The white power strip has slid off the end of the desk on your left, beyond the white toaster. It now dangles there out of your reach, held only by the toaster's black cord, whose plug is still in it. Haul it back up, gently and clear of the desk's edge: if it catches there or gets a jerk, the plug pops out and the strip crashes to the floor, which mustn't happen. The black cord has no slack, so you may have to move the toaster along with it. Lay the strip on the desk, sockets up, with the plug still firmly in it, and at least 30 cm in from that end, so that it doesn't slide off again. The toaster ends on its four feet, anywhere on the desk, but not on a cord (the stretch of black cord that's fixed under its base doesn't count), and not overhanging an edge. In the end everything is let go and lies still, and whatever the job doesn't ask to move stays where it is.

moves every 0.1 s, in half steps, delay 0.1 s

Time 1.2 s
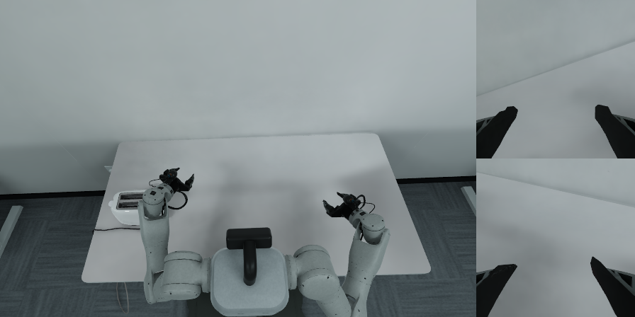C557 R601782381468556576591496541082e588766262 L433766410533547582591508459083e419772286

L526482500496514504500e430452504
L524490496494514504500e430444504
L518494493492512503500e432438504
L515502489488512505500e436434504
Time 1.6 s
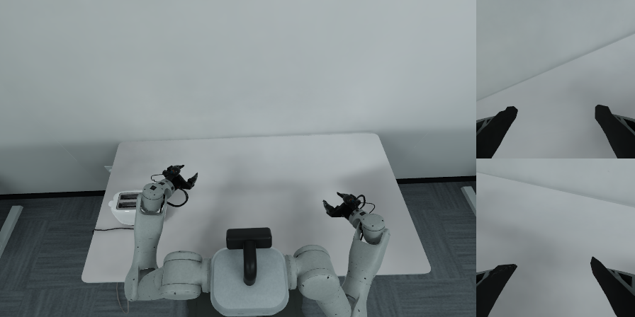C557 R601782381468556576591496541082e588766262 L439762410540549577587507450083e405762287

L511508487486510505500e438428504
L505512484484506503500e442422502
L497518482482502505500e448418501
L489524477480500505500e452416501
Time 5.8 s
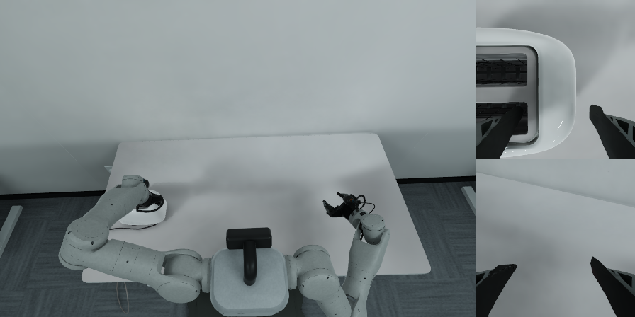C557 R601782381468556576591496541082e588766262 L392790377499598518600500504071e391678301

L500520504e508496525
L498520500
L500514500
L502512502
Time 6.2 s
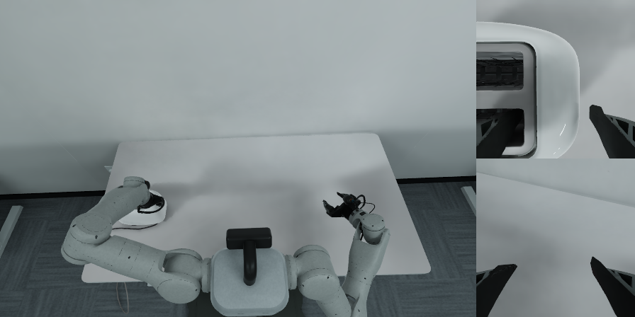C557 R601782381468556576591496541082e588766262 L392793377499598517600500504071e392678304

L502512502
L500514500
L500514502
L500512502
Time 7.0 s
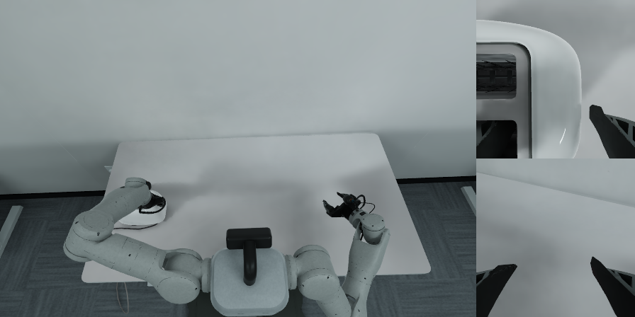C557 R601782381468556576591496541082e588766262 L392796378499598518600500504071e391679306

hold
hold
L500502498498500500460
L500500498498500500460
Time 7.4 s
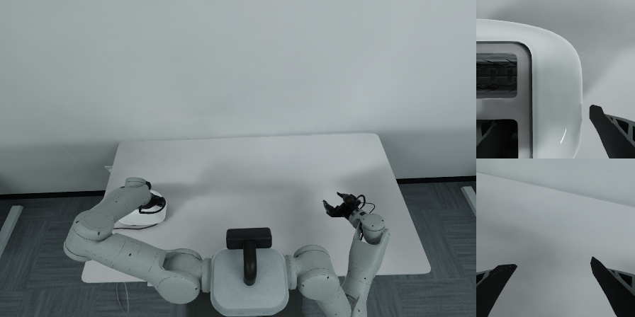C557 R601782381468556576591496541082e588766262 L392797378499598517600500504065e392679307

L500498502500500500460
L498498502500500502460
L498498502500500502460
L498498502500500502460
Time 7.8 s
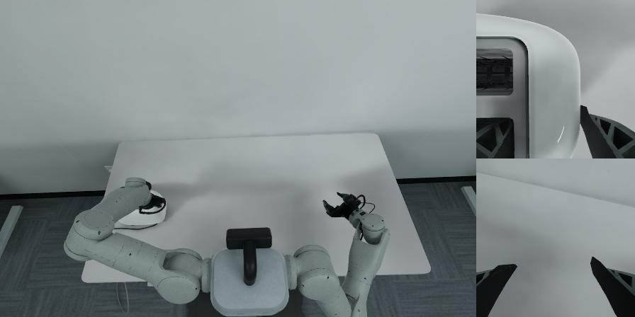C557 R601782381468556576591496541082e588766262 L392797377500599517600500504048e392679307

hold
hold
hold
hold
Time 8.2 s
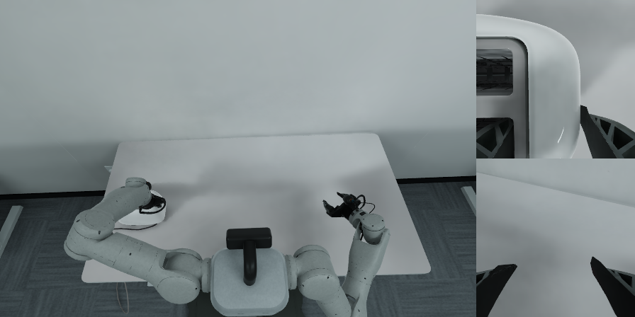C557 R601782381468556576591496541082e588766262 L392797377499599517600500504048e392679307

hold
L502488504
L504476504502498498490
L509466511504496498490
L513462515502494498490
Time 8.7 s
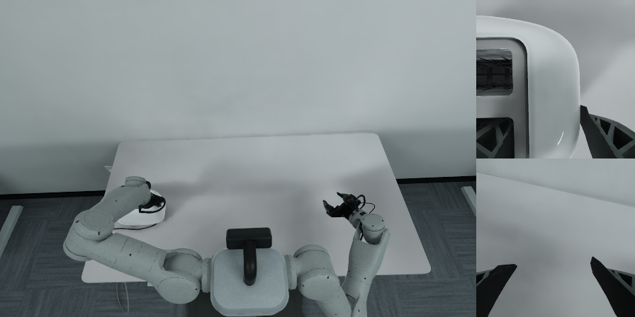C557 R601782381468556576591496541082e588766262 L392794377499599517600500506048e392678306

L517466519
L521472523504496500490
L524480528
L530488526502498498490e518486525
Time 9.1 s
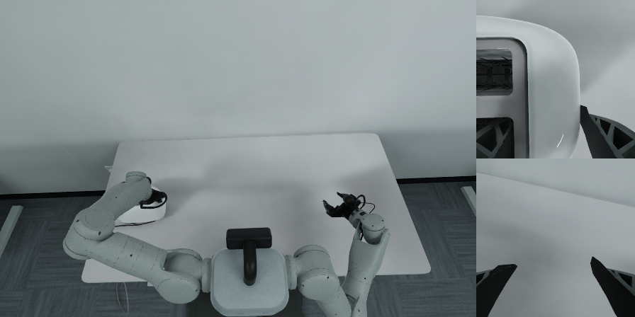C557 R601782381468556576591496541082e588766262 L394789380497599517600501509048e394675307

L532492528e520488529
L530494528
L528494528
L528496526
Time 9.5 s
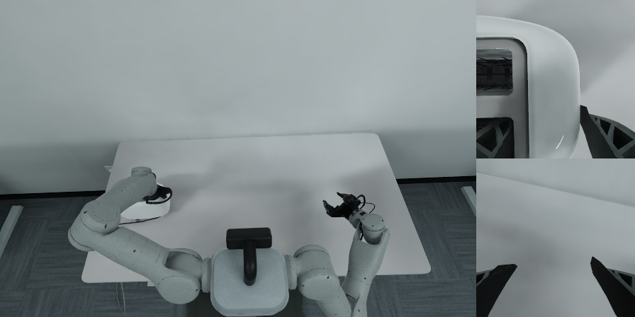C557 R601782381468556576591496541082e588766262 L399788385497599517599501510048e397673312

L530498528
L534498530
L538500530502506494490
L542504531504510494490
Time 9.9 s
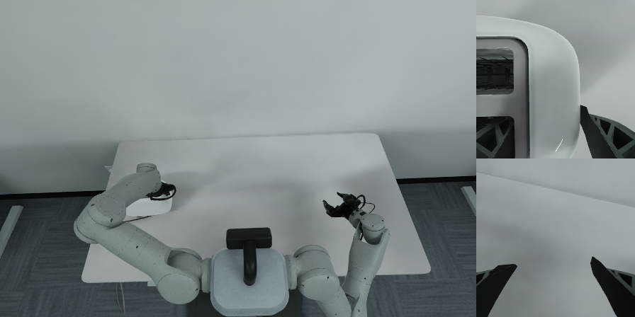C557 R601782381468556576591496541082e588766262 L402788389496599516599503510048e400673317

L544510531504512494490
L532514526504514496490
L517508517504508498490
L517508515504506496490
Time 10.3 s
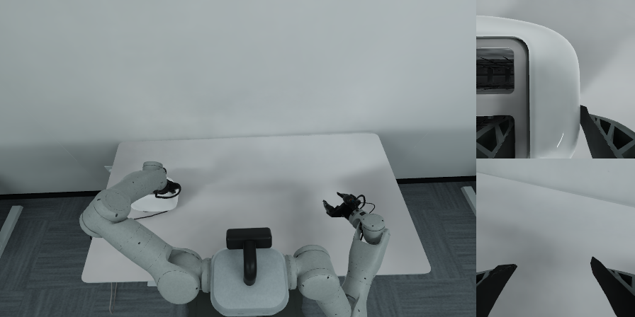C557 R601782381468556576591496541082e588766262 L408791393499598518600501501048e402674321

L519510517502506496490
L517508515502504496490
L515506513502504498490
L511506511
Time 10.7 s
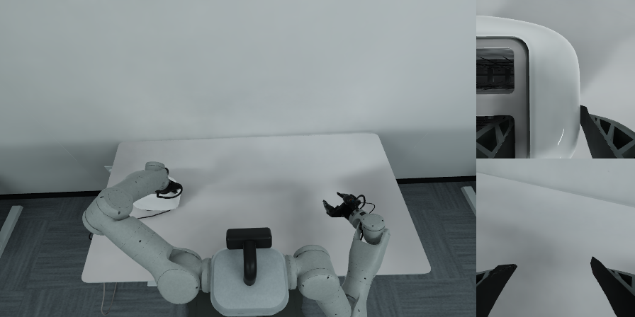C557 R601782381468556576591496541082e588766262 L410793395500598519600501498048e402676323

L511504511504502498490
L509506509
L509508509
L510508505
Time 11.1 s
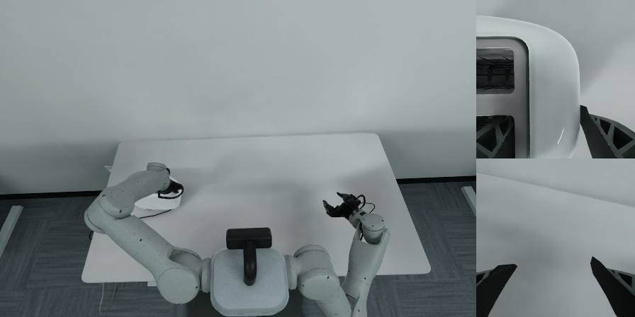C557 R601782381468556576591496541082e588766262 L411795395500598520600501497048e402677324

L506502506
L505496508
L505494508
L505494508
L505494508
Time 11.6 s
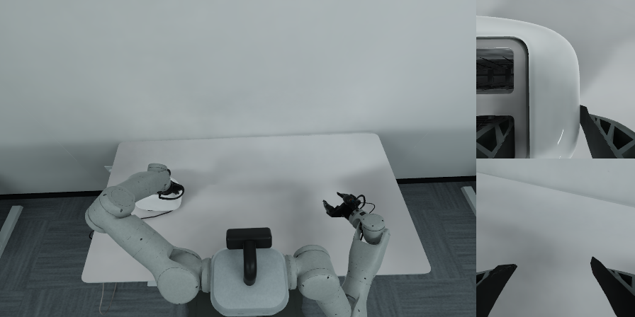C557 R601782381468556576591496541082e588766262 L411796395500598519600501497048e403677325

L503496508
L502496504
hold
hold
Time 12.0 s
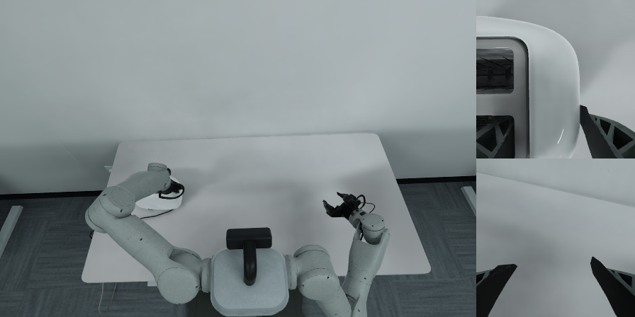C557 R601782381468556576591496541082e588766262 L411796396500598521600500497048e403677325

hold
hold
hold
L500504500500500500519
L500506500500500500519
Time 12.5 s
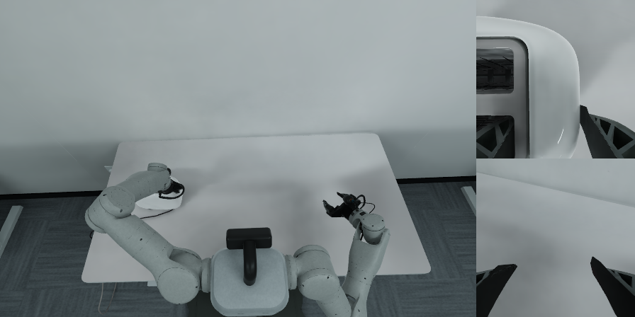C557 R601782381468556576591496541082e588766262 L412796396500598521600500497049e403677324

L499480492498500500516
L497456482
L494430476
L490418469500496500500
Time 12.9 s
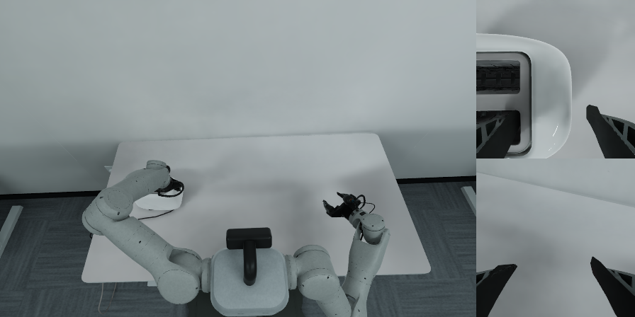C557 R601782381468556576591496541082e588766262 L412788396501598521600500496065e402674320

L473428458508482500500
L457446445514470501500
L467472450508476499500
L486484471504486498500
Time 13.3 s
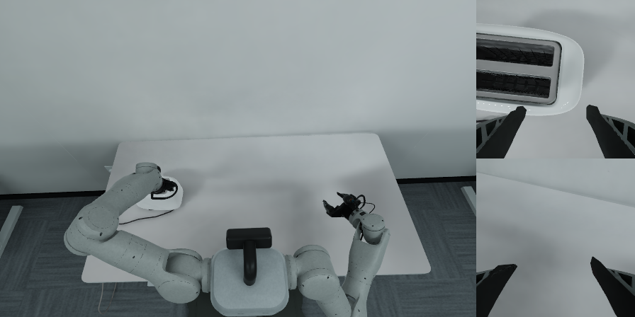C557 R601782381468556576591496541082e588766262 L406775388496596527600501510065e399667306

L491496481502492498500
L491502481500494498500
L491504481498494500500
L491504481498494500500
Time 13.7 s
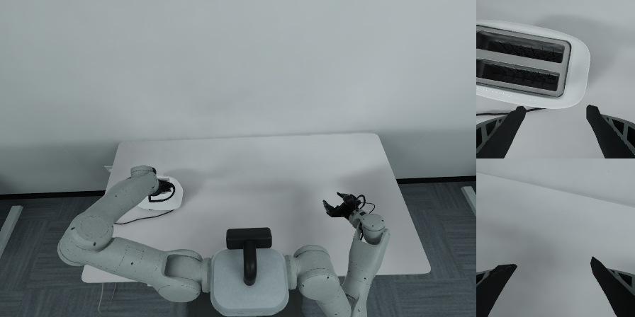C557 R601782381468556576591496541082e588766262 L404772386496595530599500516065e398666300

L491504481500494500500
L491504483
L497506486
L499508488
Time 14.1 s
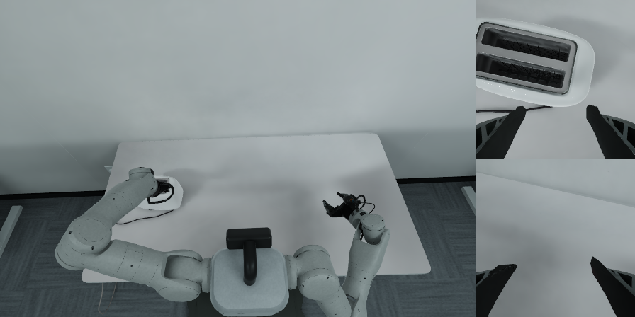C557 R601782381468556576591496541082e588766262 L403771385494595532598500519065e398665298

L501510488
L499512488
L499512488
L499510488
L500508492
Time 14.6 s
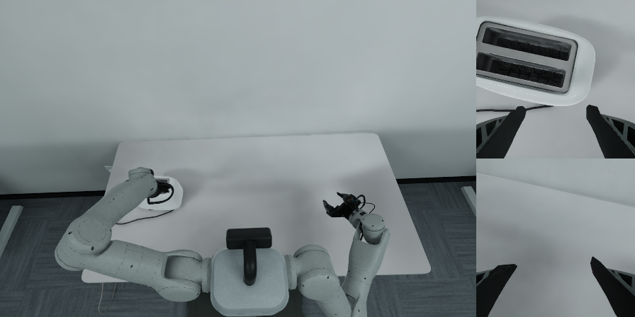C557 R601782381468556576591496541082e588766262 L403771384494595531598500519065e398665297

L500506496
L500504496
hold
hold
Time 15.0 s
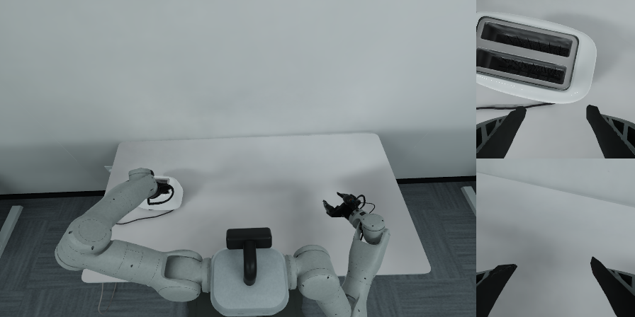C557 R601782381468556576591496541082e588766262 L403772383495595530598500519065e398666298

L496498506502498500500e498504500
L485494521508498502500e488514497
L465488540514494505500e476530493
L448482559522490505500e465548488
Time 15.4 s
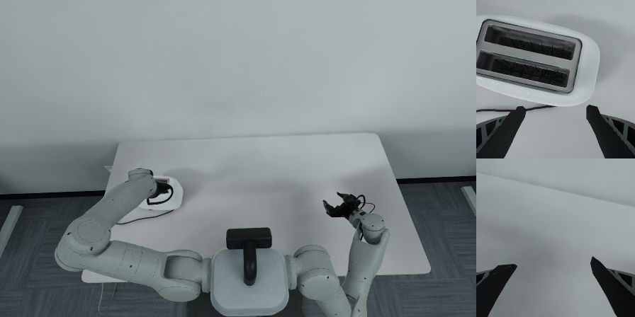C557 R601782381468556576591496541082e588766262 L400772385493594532598501520065e396668297

L432478570528486508500e459564483
L413476573532480508500e455580479
L395476570534474508500e455594477
L376480556536466508500e459606475
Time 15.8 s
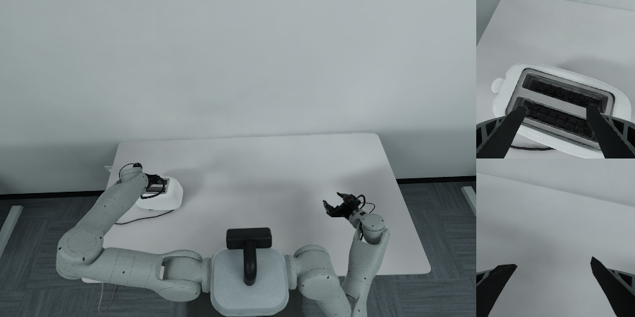C557 R601782381468556576591496541082e588766262 L384768398481586548595503531065e388682294

L361490537534458506500e467616476
L353506515530450504500e477626477
L346526488526444502500e487632479
L351556455518442499500e501634480
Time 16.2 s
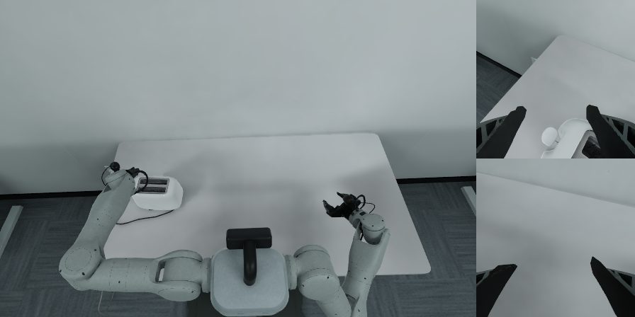C557 R601782381468556576591496541082e588766262 L355766404459571557580499559065e382705289

L364578431514440497500e513632483
L383594411508440495500e525626486
L409616392500440492500e533618488
L435624388497444492500e539604492
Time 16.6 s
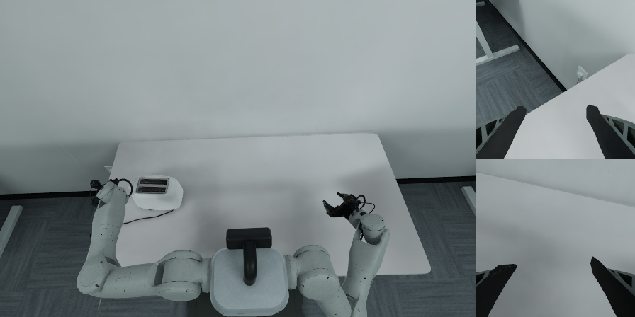C557 R601782381468556576591496541082e588766262 L327782388438568539549495587065e385730286

L463624389495450490500e542592495
L484612399493458490500e540576495
L497596414493466492500e538562496
L504572436494476494500e530544498
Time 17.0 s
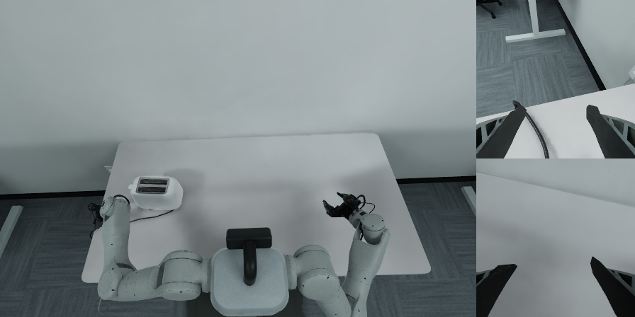C557 R601782381468556576591496541082e588766262 L320806367432572513517498598065e392747285

L504544460496486496500e518526499
L501516484498494498500e506510500
L498502496
hold
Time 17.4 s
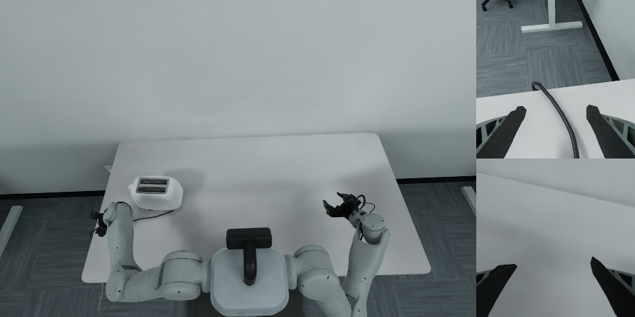C557 R601782381468556576591496541082e588766262 L321813360433574506509500600065e396752285

hold
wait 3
L492510501502496498469
L486522501502492498469
L484530505500492498481
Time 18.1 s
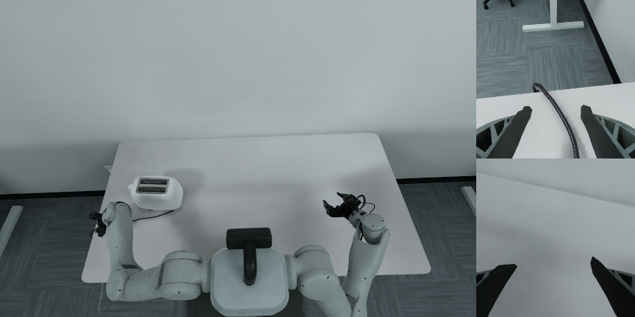C557 R601782381468556576591496541082e588766262 L319815360434575505507500600046e396753286

L488530507500494496500
L490524507500494496500
L492516505
L496514506
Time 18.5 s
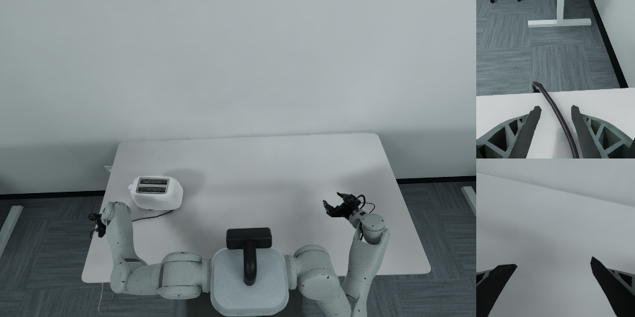C557 R601782381468556576591496541082e588766262 L316820360435576501502500600036e397754292

L498514504
L498514502500498498500
L498510502
L500508502
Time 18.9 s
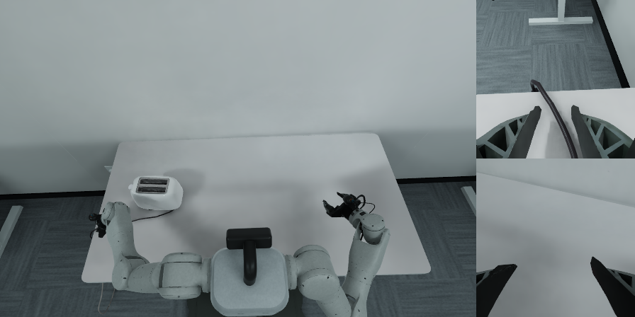C557 R601782381468556576591496541082e588766262 L315822360436577501501500600036e398754294

L500512502
L500514502
L500508502
hold
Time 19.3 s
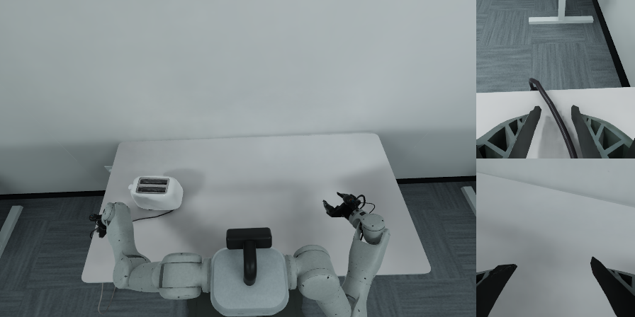C557 R601782381468556576591496541082e588766262 L315824360436577501500500600036e398754295

hold
hold
L500500500500500502465
L500500500500500502465
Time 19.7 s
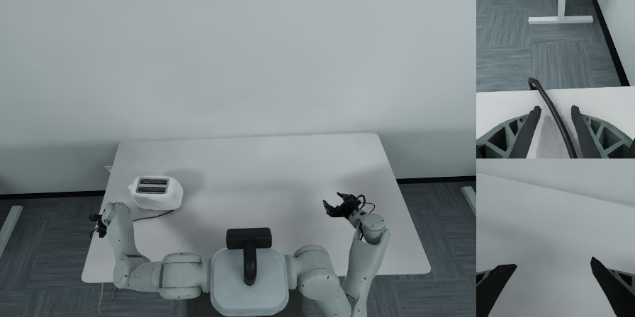C557 R601782381468556576591496541082e588766262 L315824361436577501500500600029e398754295

L502502500500502500479
L502500500500500500494
L500500500500500500495
L500500500500500500495
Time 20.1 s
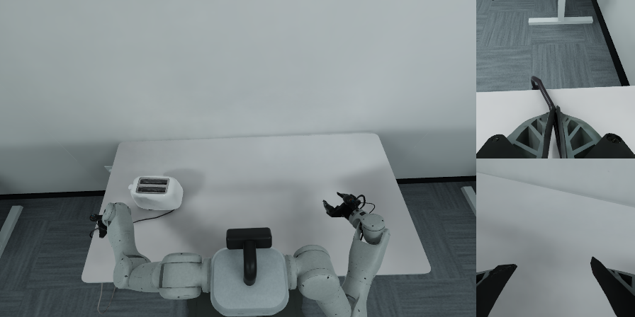C557 R601782381468556576591496541082e588766262 L315825360435576501501500600006e398754295

hold
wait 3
L500500500500500500514
L500500500500500500513
L500500500500500500510
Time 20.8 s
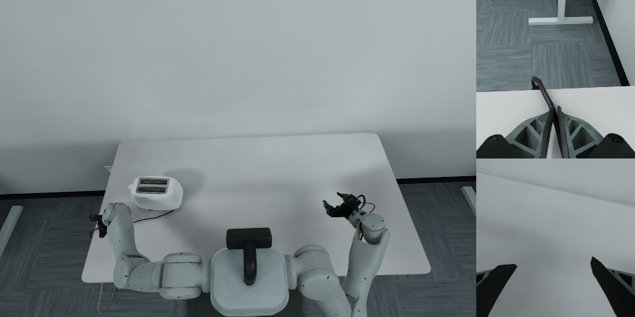C557 R601782381468556576591496541082e588766262 L315825360435576501501500600012e398754295

hold
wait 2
L500502500
L500506500
L500508500
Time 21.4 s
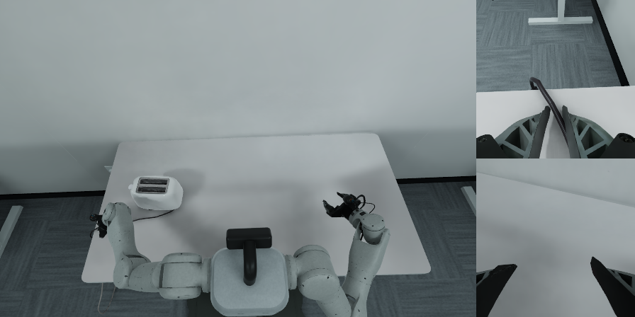C557 R601782381468556576591496541082e588766262 L315825361435576501501500600018e398754295

L500510500
L500510500
L500510498
L502508498
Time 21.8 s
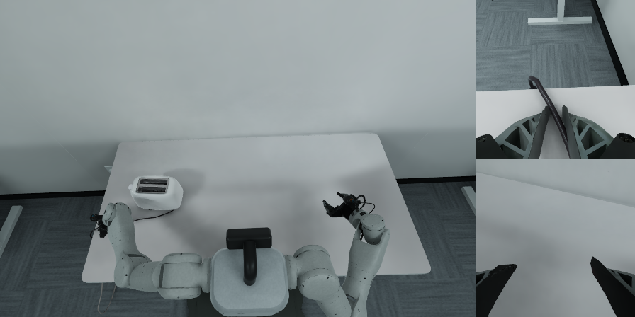C557 R601782381468556576591496541082e588766262 L315826361435576501501499600018e399755296

L500500500
hold
hold
hold
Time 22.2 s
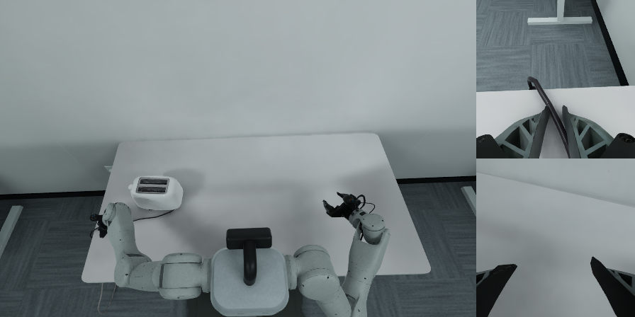C557 R601782381468556576591496541082e588766262 L315826361435576501501499600018e399755296

L500500498500500500482
L500500498500500500482
L500502498500500500493
L500502500
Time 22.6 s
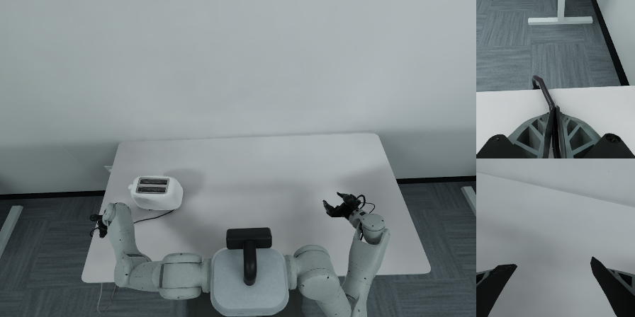C557 R601782381468556576591496541082e588766262 L315826361435576501501499600006e399754296

hold
hold
hold
hold
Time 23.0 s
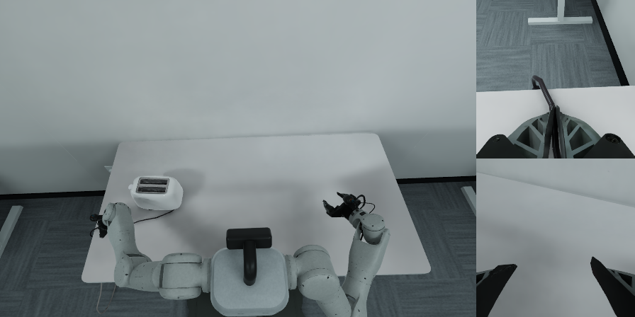C557 R601782381468556576591496541082e588766262 L315826361435576501501499600006e399754296

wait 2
L490494497500500504496
L482488495500500506496
L475486490500502508496
L467484488499502510496
L459482483497502512496
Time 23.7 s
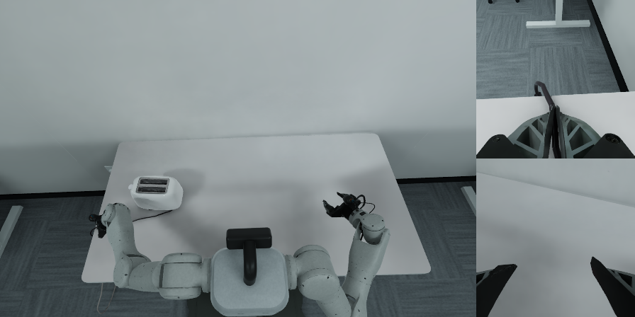C557 R601782381468556576591496541082e588766262 L313825361433575503502499600005e398754296

L453478483497502512496
L451478483499504512496
L451480485501504512496
L449482481499504512496
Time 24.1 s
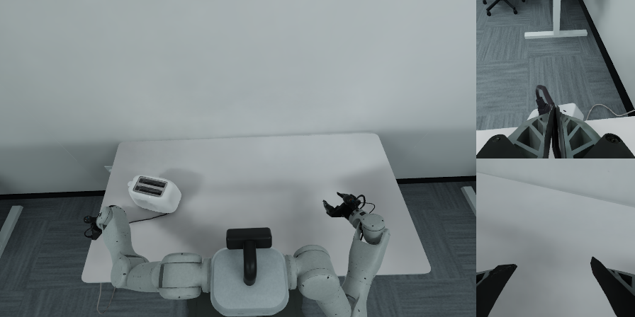C557 R601782381468556576591496541082e588766262 L305823359429570505506499600005e397752295

L449480481499504512496
L451476483499504512496
L457476485499504510496
L469480488500502508496
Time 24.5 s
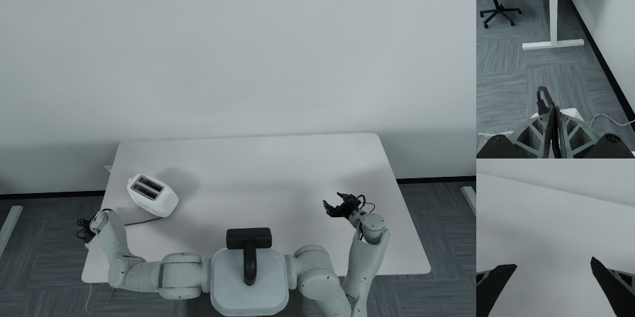C557 R601782381468556576591496541082e588766262 L297821356425566508510499600005e395751294

L471474488500502508496
L469470486500504508496
L471466484500504508496
L479468487500504506496
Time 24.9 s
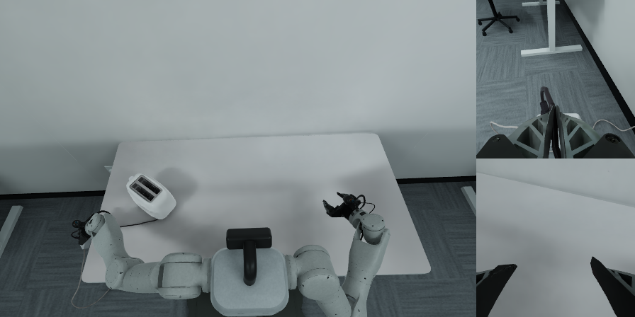C557 R601782381468556576591496541082e588766262 L292818353423563510513500599005e394749293

L486478493
L490484495
L494488500
L494488502
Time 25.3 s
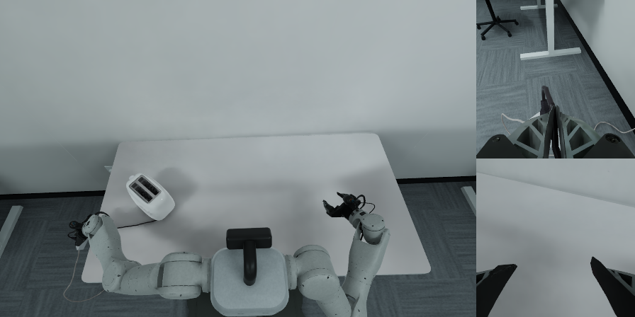C557 R601782381468556576591496541082e588766262 L291816353423562511514500599005e393748291

L494490502
L494490502
L494492500
L496494498
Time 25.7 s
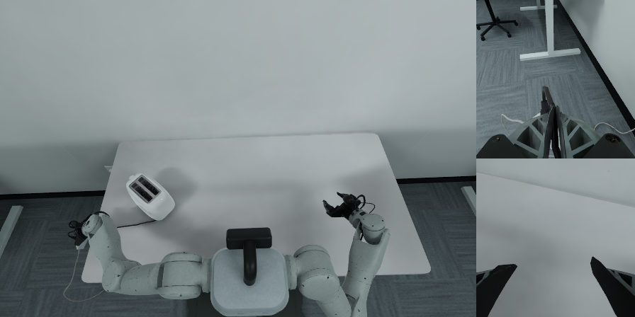C557 R601782381468556576591496541082e588766262 L291816353422562511514500599005e393748291

L498496498
hold
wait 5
L502488498
L504476496
